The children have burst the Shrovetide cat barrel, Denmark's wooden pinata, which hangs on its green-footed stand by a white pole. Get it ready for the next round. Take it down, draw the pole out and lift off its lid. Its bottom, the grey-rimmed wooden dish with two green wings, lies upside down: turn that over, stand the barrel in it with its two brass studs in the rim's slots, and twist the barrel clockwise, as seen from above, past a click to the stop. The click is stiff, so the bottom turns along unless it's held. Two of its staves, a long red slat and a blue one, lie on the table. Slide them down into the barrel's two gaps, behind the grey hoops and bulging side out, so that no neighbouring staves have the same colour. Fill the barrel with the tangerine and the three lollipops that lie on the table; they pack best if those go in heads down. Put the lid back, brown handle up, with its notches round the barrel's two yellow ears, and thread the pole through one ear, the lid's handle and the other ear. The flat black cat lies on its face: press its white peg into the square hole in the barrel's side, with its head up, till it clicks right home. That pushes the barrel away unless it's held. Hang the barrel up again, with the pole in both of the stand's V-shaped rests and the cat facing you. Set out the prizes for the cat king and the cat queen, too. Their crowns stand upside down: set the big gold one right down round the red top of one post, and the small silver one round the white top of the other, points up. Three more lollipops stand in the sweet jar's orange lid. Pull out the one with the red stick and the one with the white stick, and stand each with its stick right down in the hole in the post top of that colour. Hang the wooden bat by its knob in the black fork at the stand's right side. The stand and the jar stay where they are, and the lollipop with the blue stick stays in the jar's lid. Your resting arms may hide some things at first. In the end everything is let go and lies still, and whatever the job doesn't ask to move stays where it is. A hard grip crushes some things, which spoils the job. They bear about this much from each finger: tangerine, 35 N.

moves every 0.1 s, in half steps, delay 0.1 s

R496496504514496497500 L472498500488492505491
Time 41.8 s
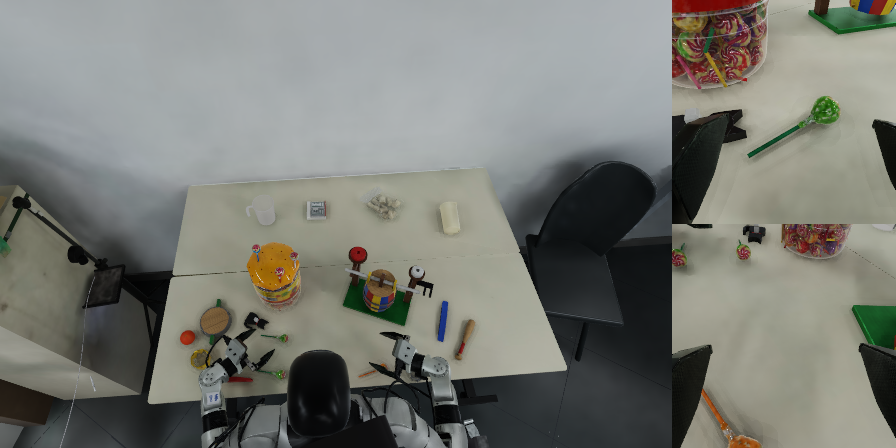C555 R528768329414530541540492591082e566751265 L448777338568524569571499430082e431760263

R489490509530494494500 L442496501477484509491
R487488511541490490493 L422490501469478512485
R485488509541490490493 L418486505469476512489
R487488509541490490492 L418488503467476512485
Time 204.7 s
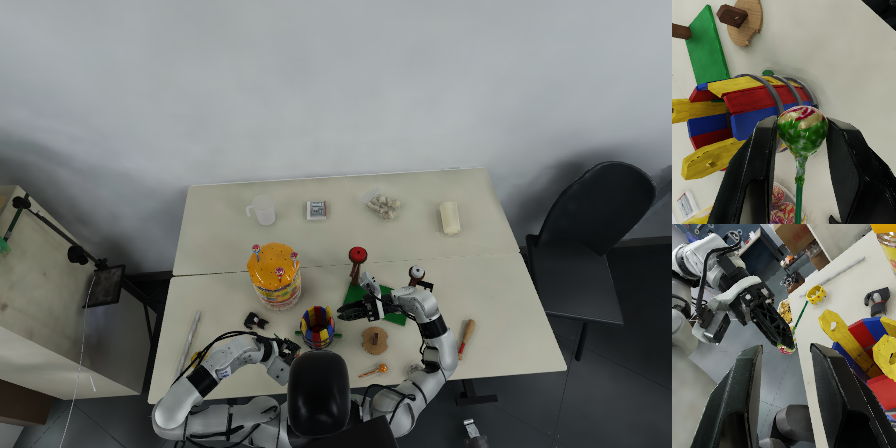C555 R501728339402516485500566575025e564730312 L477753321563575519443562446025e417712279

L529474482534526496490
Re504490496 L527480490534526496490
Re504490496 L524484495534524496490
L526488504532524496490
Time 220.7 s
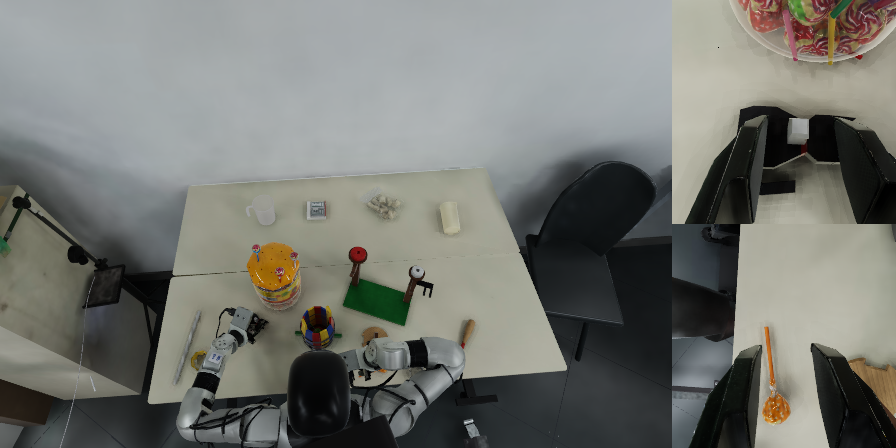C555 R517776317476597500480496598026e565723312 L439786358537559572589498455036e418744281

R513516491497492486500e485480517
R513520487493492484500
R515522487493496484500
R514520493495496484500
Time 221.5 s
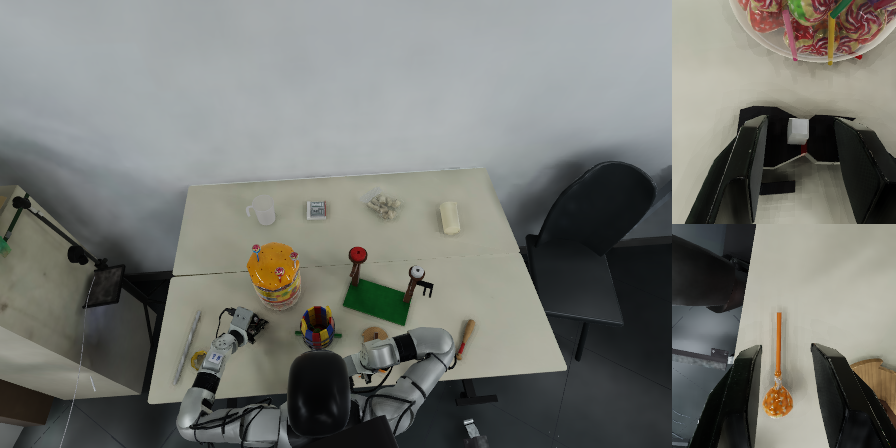C555 R519780315489599497470499595026e560720318 L439786358537559572589498455036e418744281

R504502500
R504502502
R504502500
hold
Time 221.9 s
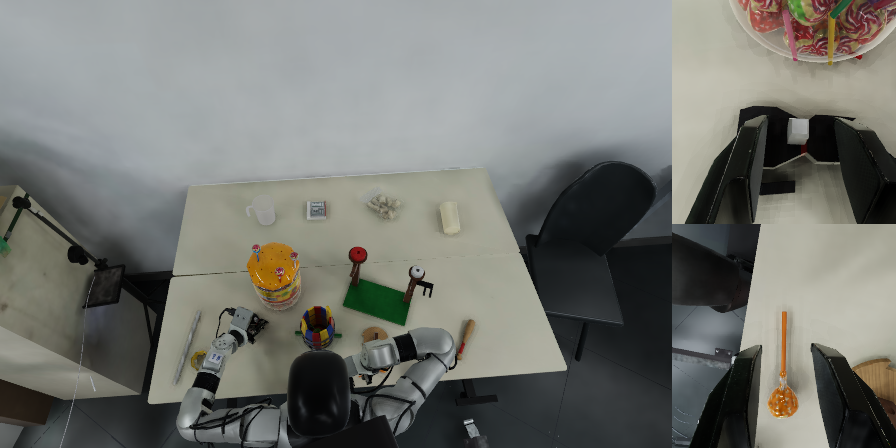C555 R519780315489599497471500596026e560720317 L439786358537559572589498455036e418744281

hold
hold
R500514500
R498526500
R496530500
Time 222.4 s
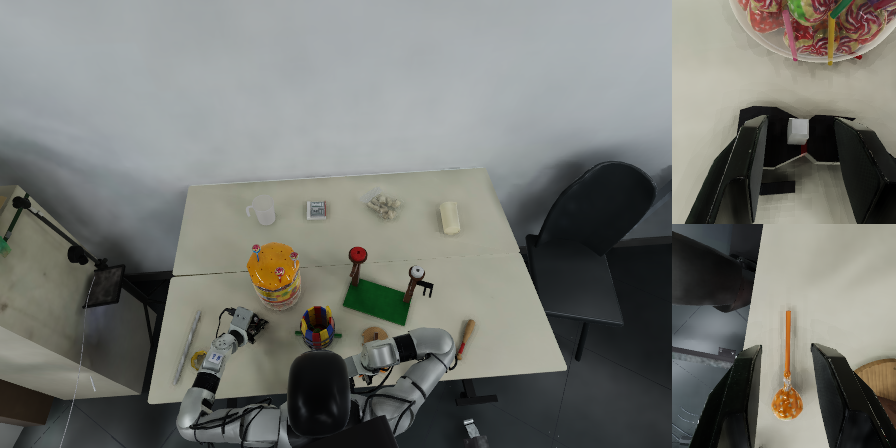C555 R520782313490599494472503596026e560721318 L439786358537559572589498455036e418744281

R494518508
R496516506504502500500e492490508
R496516506e492488508
R498518494
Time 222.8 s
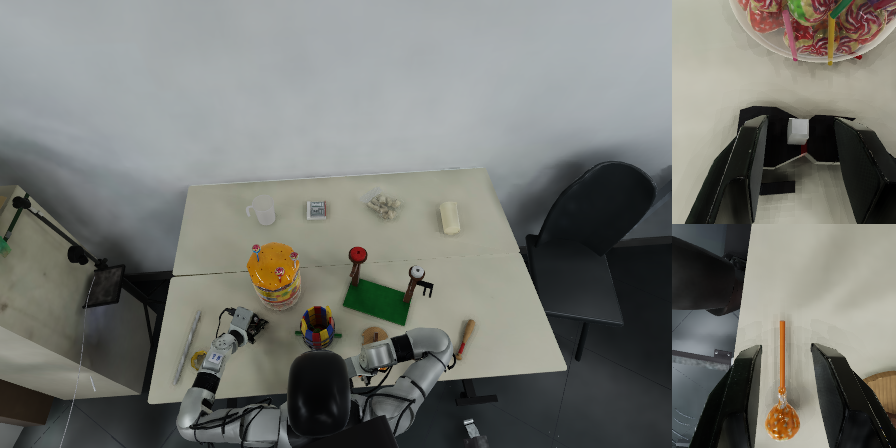C555 R519785316490599499473498596026e559723318 L439786358537559572589498455036e418744281

R498518492
R496516496
R496516500
R496512502e494494504
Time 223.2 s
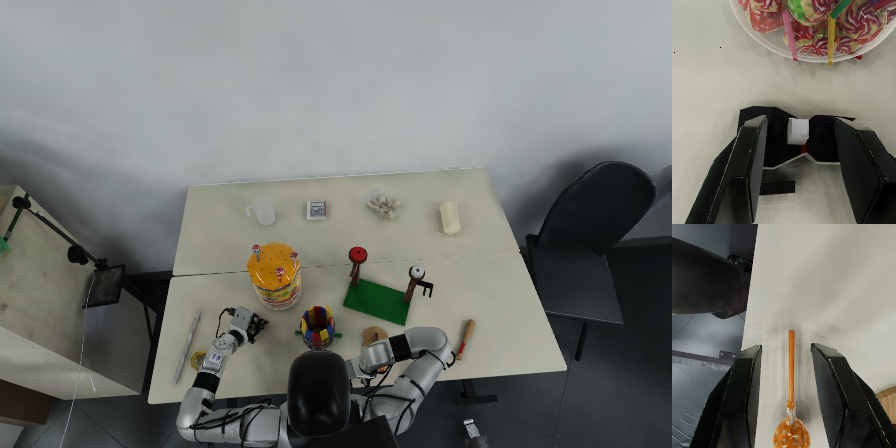C555 R519789313490599495474502596026e558723319 L439786358537559572589498455036e418744281

R496506506e496488504
hold
R500502494
hold
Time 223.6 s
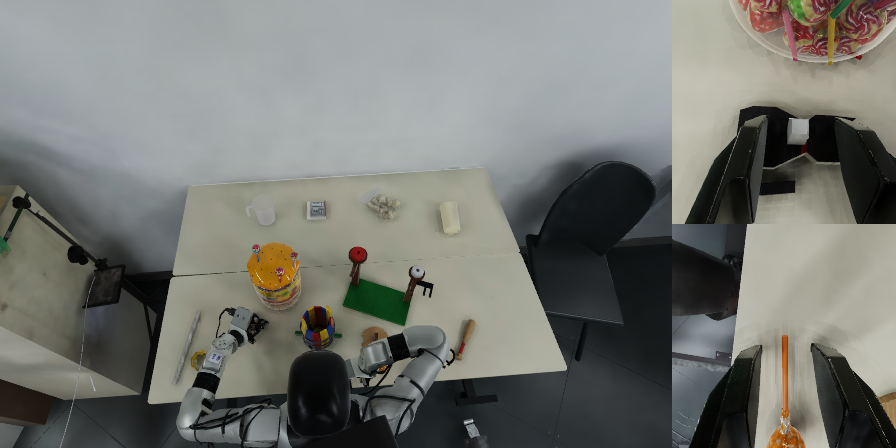C555 R519789315490599497473500596026e557723320 L439786358537559572589498455036e418744281

hold
hold
R498502498
R498502498500498500474
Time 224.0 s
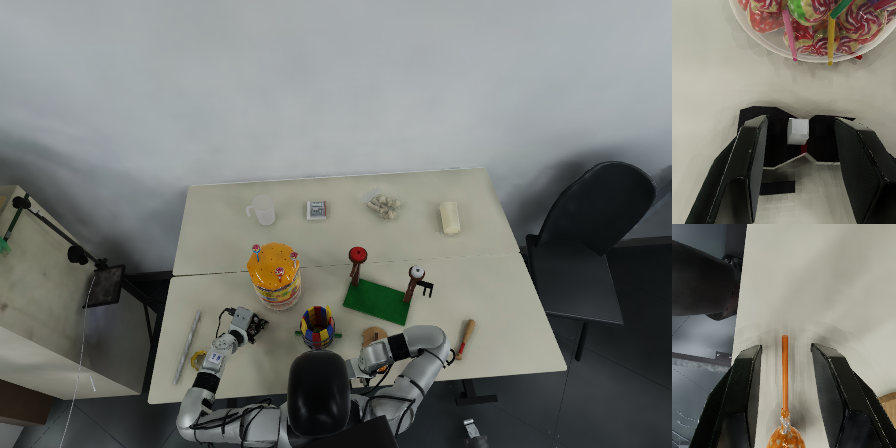C555 R519789315490599497473500596026e557723320 L439786358537559572589498455036e418744281

R500502498500500500474
R502502498498500500488
R502500498
hold
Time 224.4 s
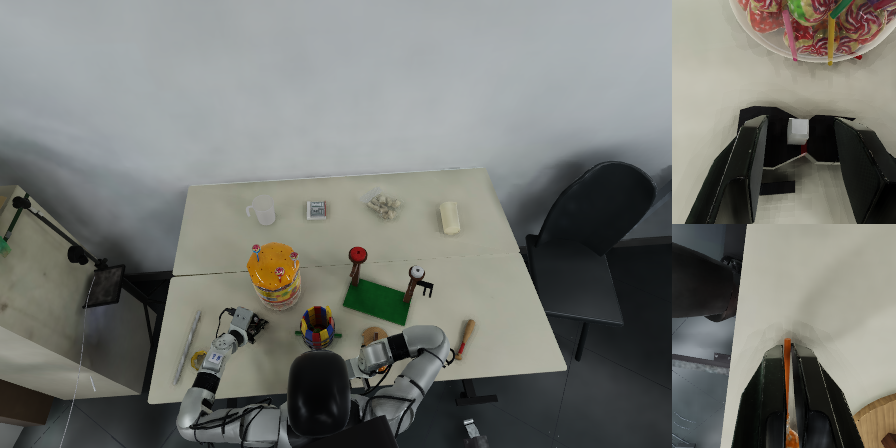C555 R518789314489599497473500596002e557722320 L439786358537559572589498455036e418744281

hold
R497458512502502502498
R493414522502502506498
R477384523505506522498
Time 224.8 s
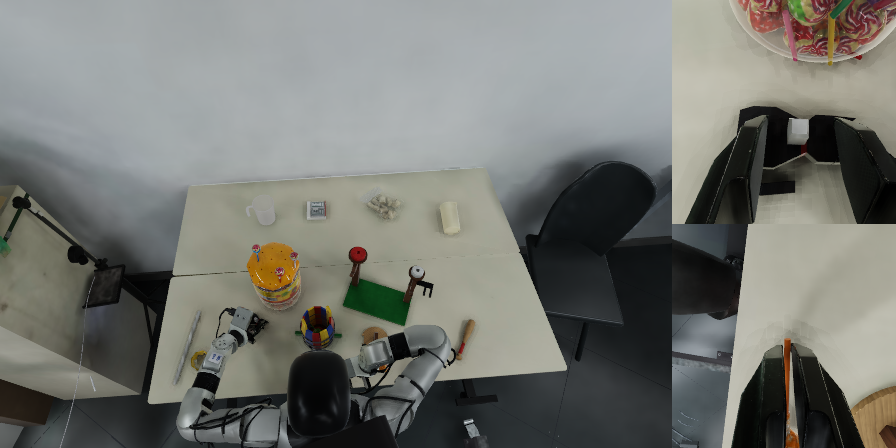C555 R518783317489599499474498597002e559718317 L439786358537559572589498455036e418744281

R463380508504506534498
R454380503506508540498
R448378505508506543498
R450378505508508543498
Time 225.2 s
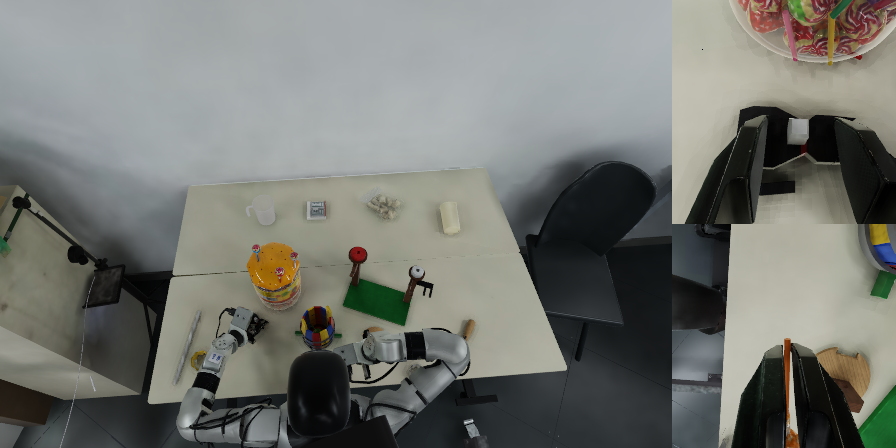C555 R513762319470595504481490598002e564706309 L439786358537559572589498455036e418744281

R451376511507510545498
R451382513507512545498
R453390517508512543498
R455404523506516542498
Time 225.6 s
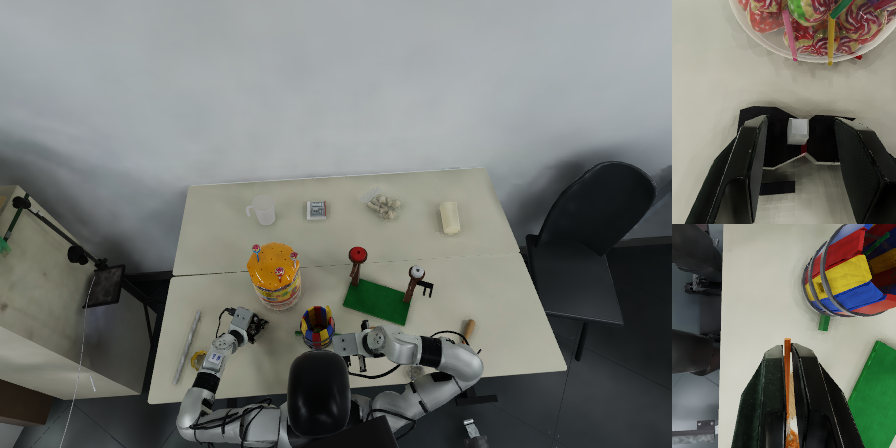C555 R506743321449585511491481598002e567702301 L439786358537558572589498455036e418744281

R456414527506518542498
R456432533504522542498
R458442538504524542498
R457460544504526540498
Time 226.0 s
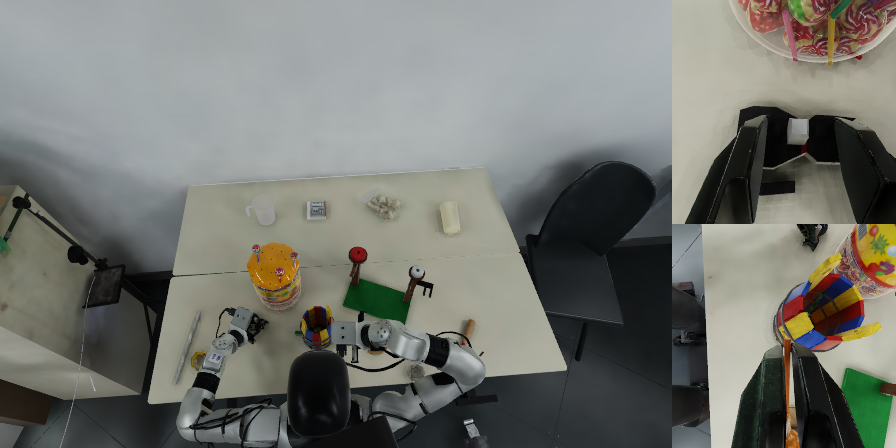C555 R499732326433571520507479598002e568702300 L439786358537558572589498455036e418744281

R459472548502528540498
R461488552500530540498
R461494552500530540498
R459500552500530538498
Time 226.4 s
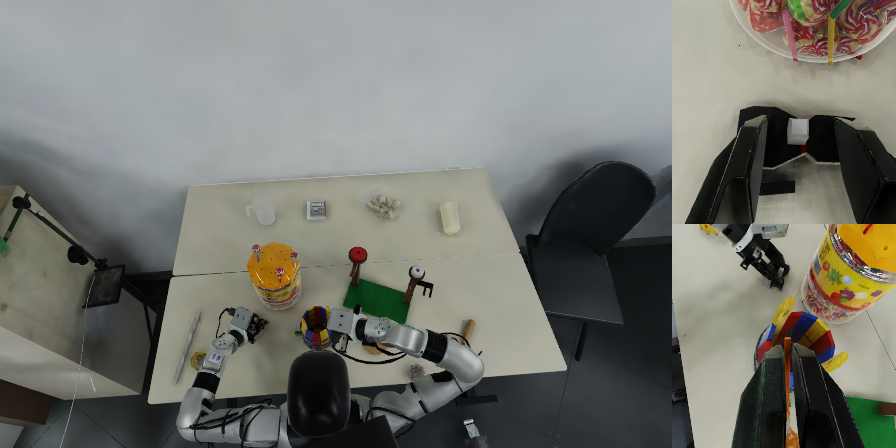C555 R492731334424556532528484595002e567704303 L439786358537558572589498455036e418744281

R461500554502530538498
R463500556502532538498
R465498558504532538498
R471502554506530534498
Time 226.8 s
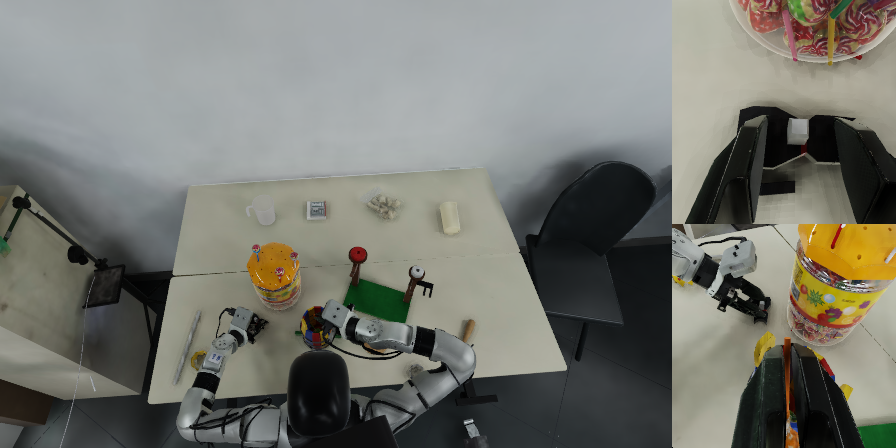C555 R485735342420541544546495589002e566711309 L439786358537558572589498455036e418744281

R477510549506528528498
R486524537507520520498e488562525
R490534529507514514498e491564516
R499516524510510509498
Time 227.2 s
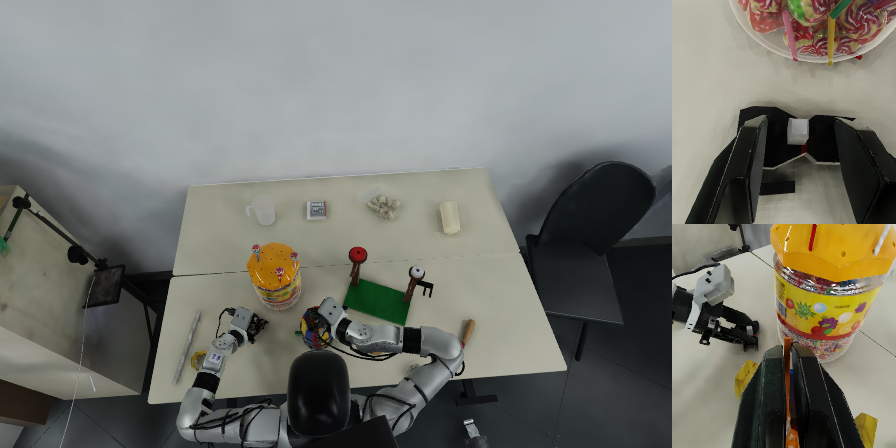C555 R481744346421534552556504583002e563720314 L439786358537558572589498455036e418744281

R499506518514506507498
R503514512510504503498
R501522510508502502498
R501514510508502502498
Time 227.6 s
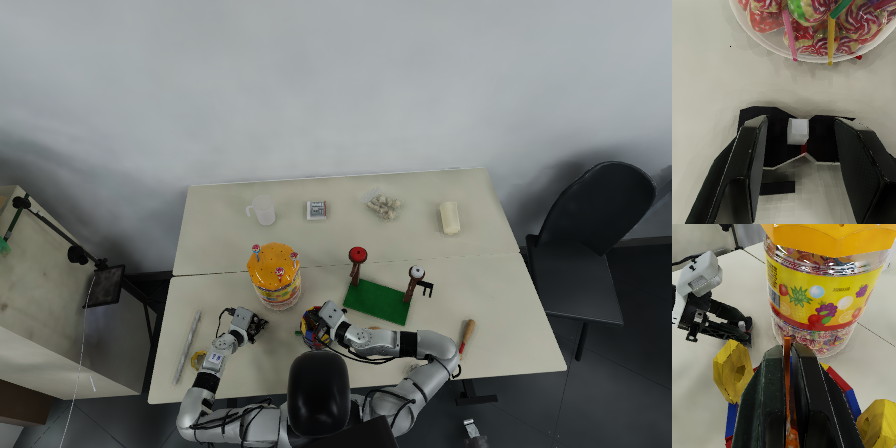C555 R481748348422531555558502581002e563726314 L439786358537558572589498455036e418744281

R500506508508502502498
R500500508506500502498
R500500506506500502498
R500504506506502502498
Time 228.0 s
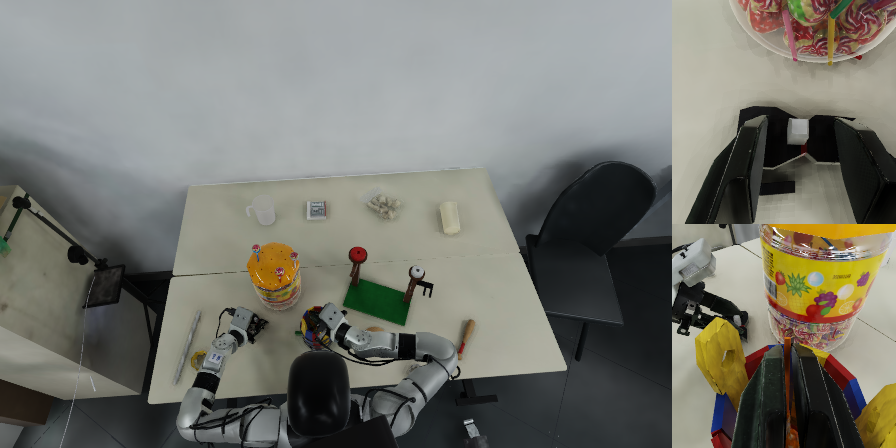C555 R481752348422531555558502581002e562728314 L439786358537558572589498455036e418744281

R500504506506502502498
R500502508506502502498
R502500508506502502498
R500494508506500504498
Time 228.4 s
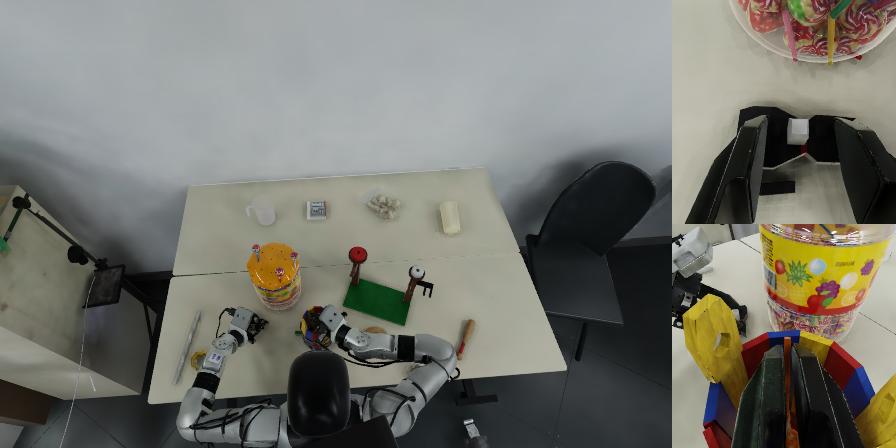C555 R481755348422531555558502581002e562730314 L439786358537558572589498455036e418744281

R500490506506500504498
R498486506506500502498
R498486506
R498486506
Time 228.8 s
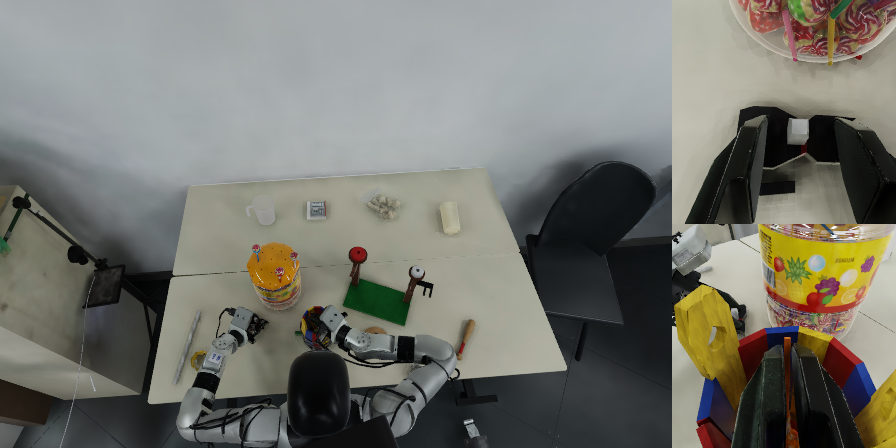C555 R481755348422530555558502582003e562731314 L439786358537558572589498455036e418744281

R500488506
R500488504
R500490504
R500494502
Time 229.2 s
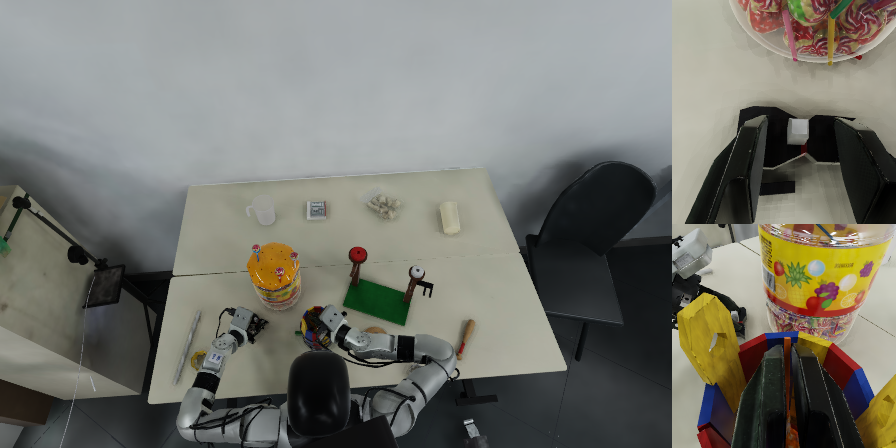C555 R481754349422529555558501582003e562730314 L439786358537558572589498455036e418744281

hold
hold
hold
hold
R500500500500500502514 L500500500500500500464
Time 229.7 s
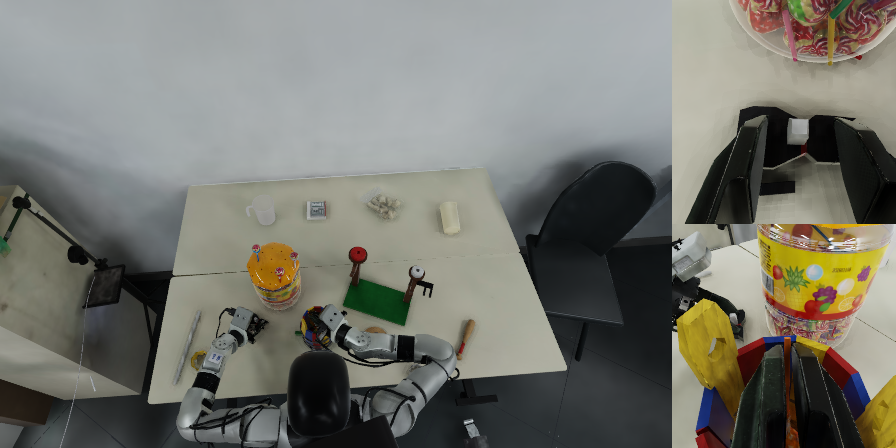C555 R481754349422528556558500581003e562730314 L439786358537558572589498455036e418744281

R500500500500500502510 L500500500500500500464
R500500500500500500506 L500500500500500500479
L500500500500500500492
L500500500500500500492
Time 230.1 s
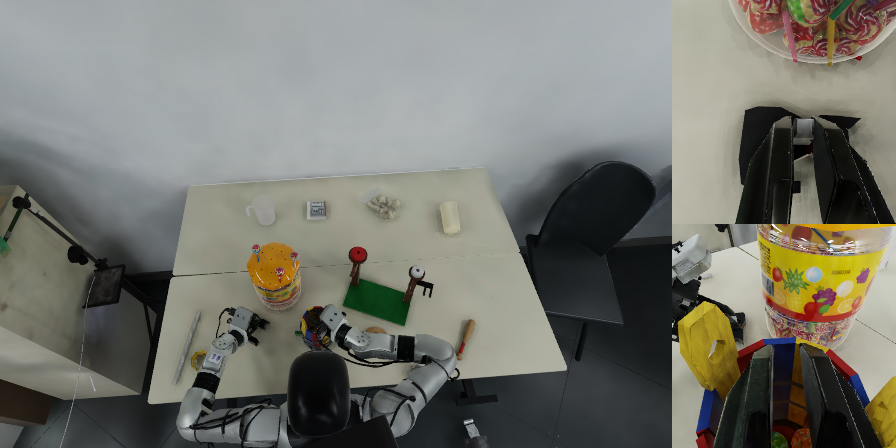C555 R481753349422528556558500581012e563730314 L440786358537558572589498455010e418744281

L500500500500500500492
R515466489498500502500 L502460498
R527434480 L504420494500502498492
R534430468491494514522 L519412475497508486492
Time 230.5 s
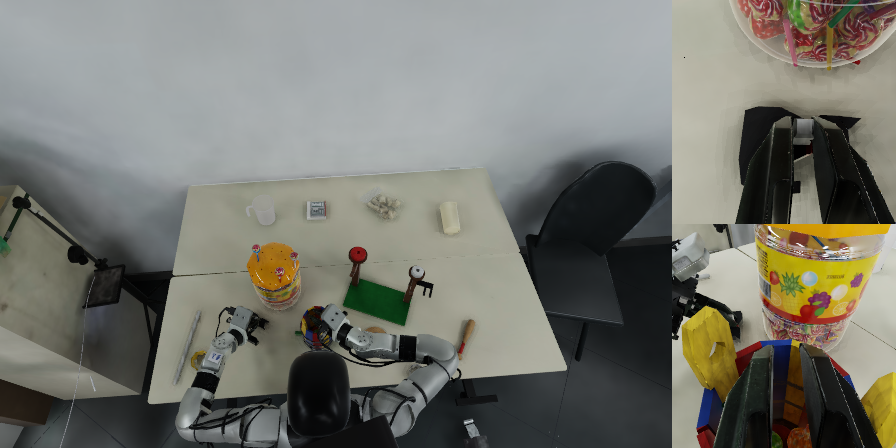C555 R484748348422527557559499581012e565727311 L439781357537559572589499455010e417742280

R530446464486488525522 L532424462495514476492
R517470475489490523512 L528454470497512480492
R515472479490488527526 L532452468501516478492
R522474473486486533525 L536450460502520474492
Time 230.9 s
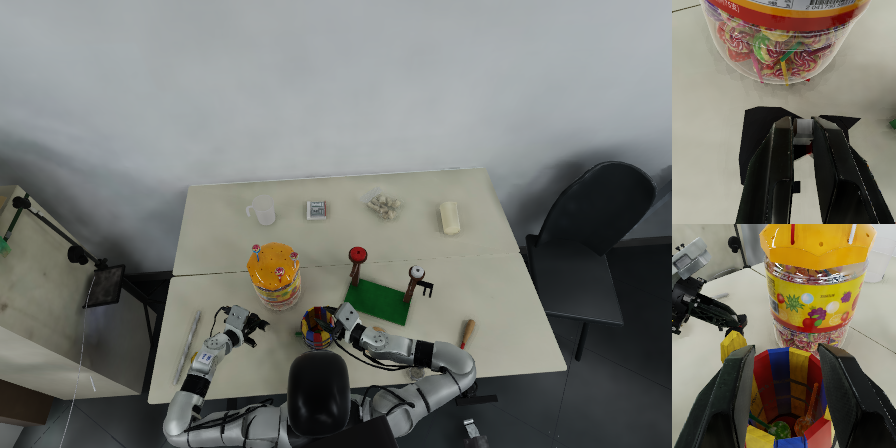C555 R489741344416521550553510584045e571721304 L444772351549555567585487449010e415734276

R523480481488490527513 L528458466501516478492
R517480479488490529518 L532450470503518476492
R518486473488486535517 L536446460502520472492
R519494483488492527509 L530460466499516478492
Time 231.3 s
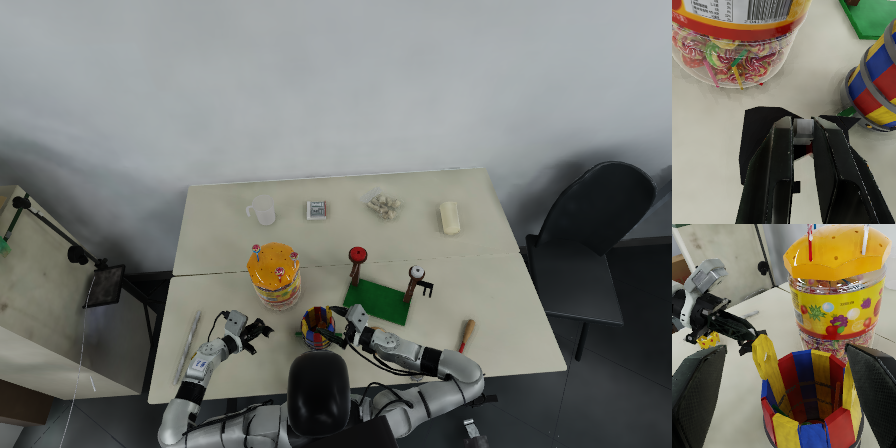C555 R493738339410508543543526586073e573720299 L449766343564548561576473441010e414732272

R517500481488492527508 L532454466501516478492
R517508475486488531508 L537452456498520474492
R517512481486492525500 L528464462497516478492
R513516479488492527500 L530460462499516476492
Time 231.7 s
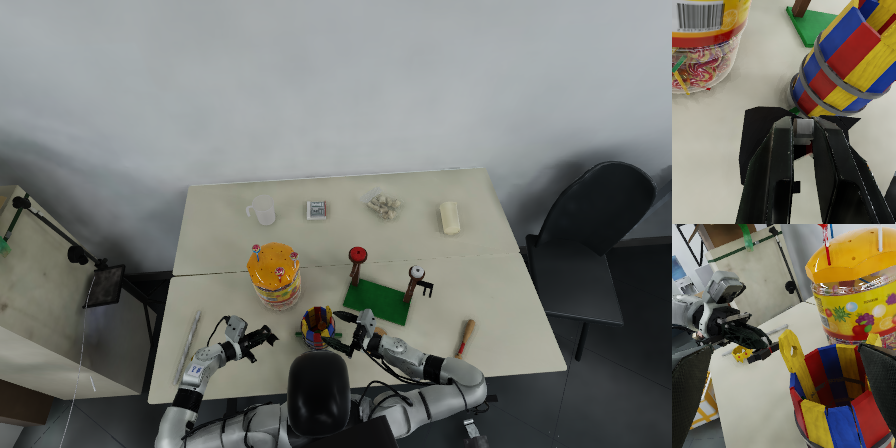C555 R495738335407495537532538587081e574723296 L455758337575539553566464434010e415731268

R512522471486490531500 L537456452498518472492
R511522477488492525500 L530466460495516476492
R512522473491490523500 L533462458496518474492
R512526467488488529500 L535458452496520470492
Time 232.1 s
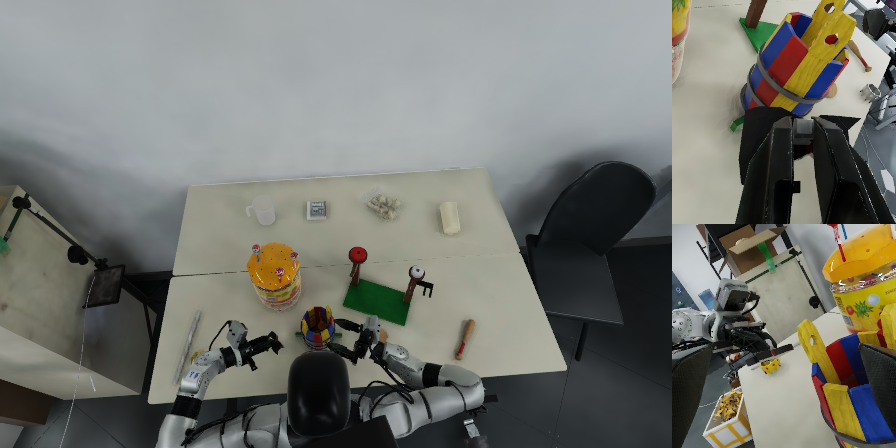C555 R497740331407481532520548585081e574729295 L460752330585529545553455428010e415732265

R510526473489490523500e497544484 L528466460495514476492
R512526473488490525500e495546480 L540468468495516476492
R514528467486488529500 L556466471494518472492
R510522475489490523500 L545476477495514476492
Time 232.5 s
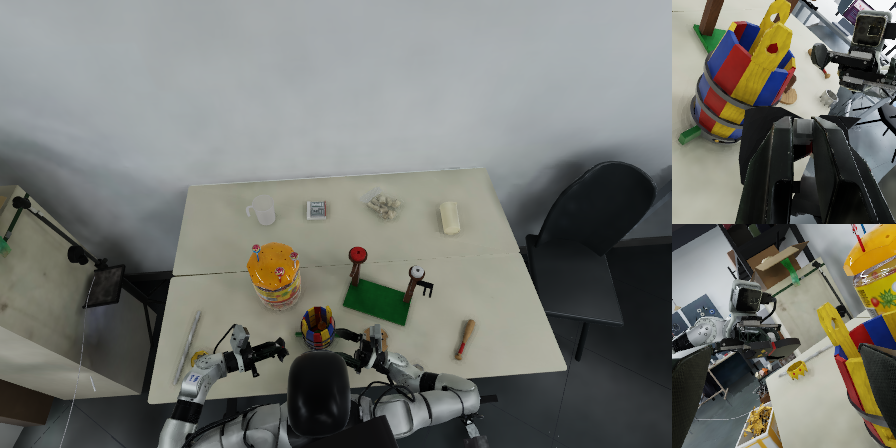C555 R498744324409466526503556583081e573737293 L467746324592516535538447424010e415732264

R511522479489492521500 L551482489493512480492
R512524475487490523500 L560486502493512482492
R512526473484492525500 L566486502493514480492e495514546
R509520483487496513500 L558494503491510481492e500522542
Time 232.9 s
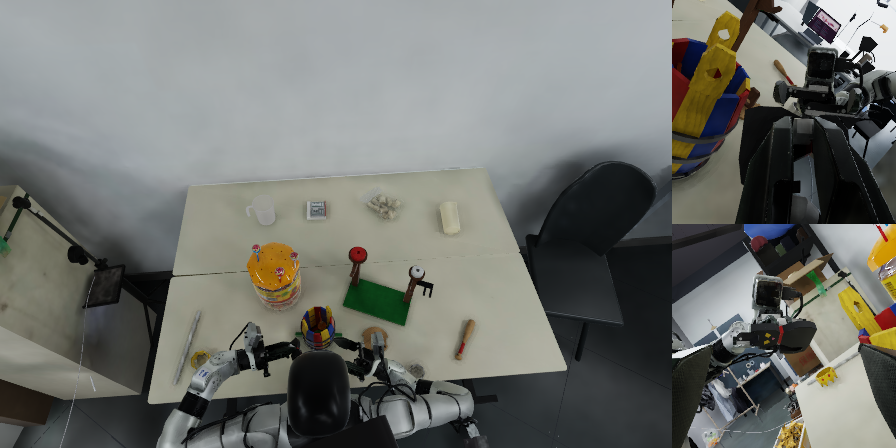C555 R500747321414455523490559580081e571743291 L478742323596506527525445421010e415734269

R505512490492498506500 L548500503489506485492
R502508494494498500500 L538504502487504489492
R502508496494500500500 L530502502489504489492
R500508496494500500500 L524502501490504491492
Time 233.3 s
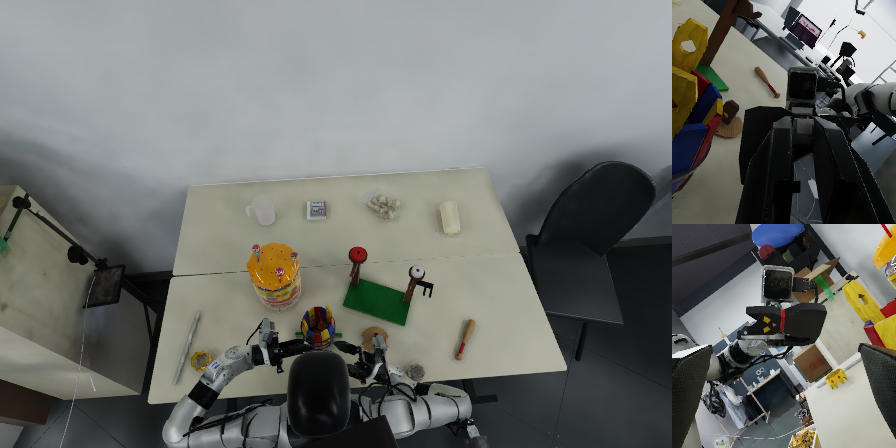C555 R500748320415453523488559580081e571744290 L485741324597500523518442421010e415737276

R500508496494500500500 L520502503492504492492
R500506496 L518504503492502494492
L516504503494502494492
Re501506488 L516502503494502496492
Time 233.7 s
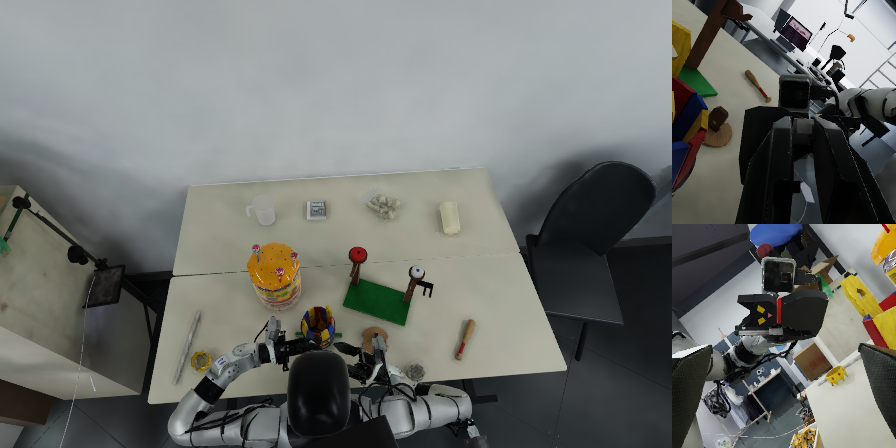C555 R500749319414454523488561578081e571745290 L489740324598497520515440421010e416740279

Re499506488 L514502503494502496492
L508504502494500496492e508520506
L502504502494500496492e506518500
L500502502
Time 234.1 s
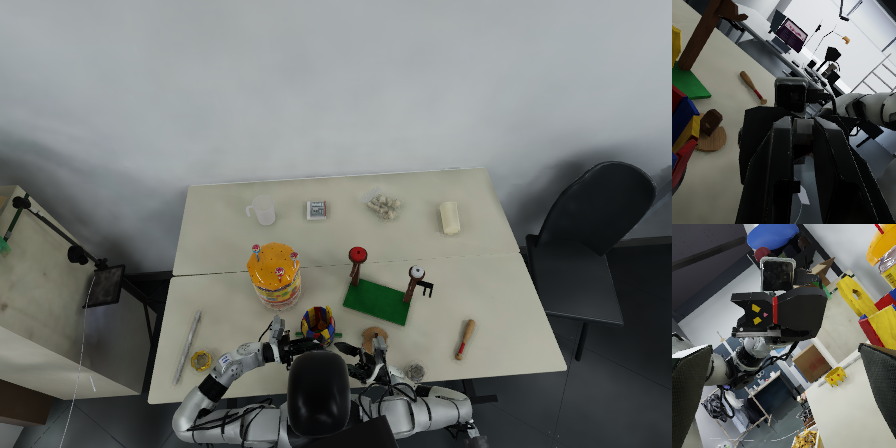C555 R500749320415454525489562577081e571745289 L491740324598495519512439422010e417742281

L498504502
hold
hold
R482488505
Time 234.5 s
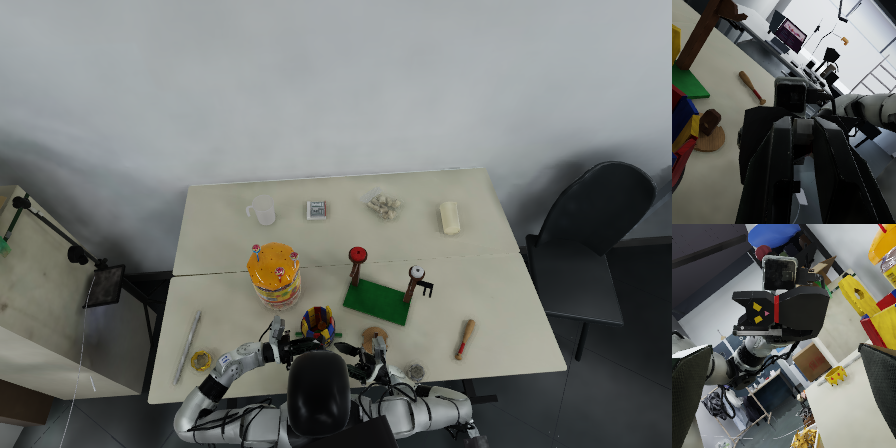C555 R500749320415454524489562578081e571745289 L491740325598495519512439422010e417743281

R465480510498500500500
R468480506
R472484504
R474486504498500498500
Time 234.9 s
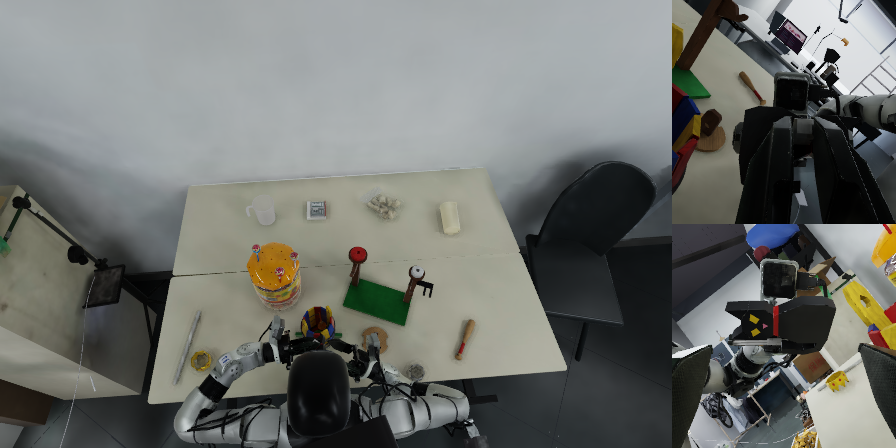C555 R495746322415454525489563577081e569746291 L491740325598495519512438422010e417743281

R474484502
R478486501
R486490501
R488492501
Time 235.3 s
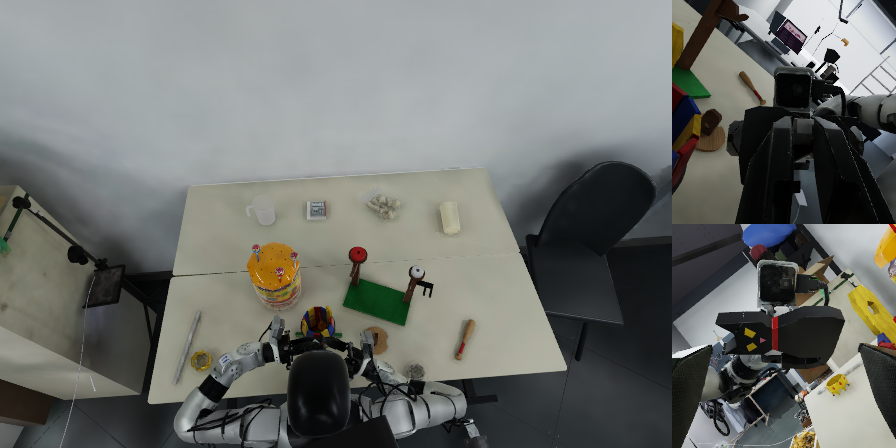C555 R492744322414456526490563577081e568747292 L491740325598495519512438422010e417743280

R488490501
R484488501
R484488501
R488492499
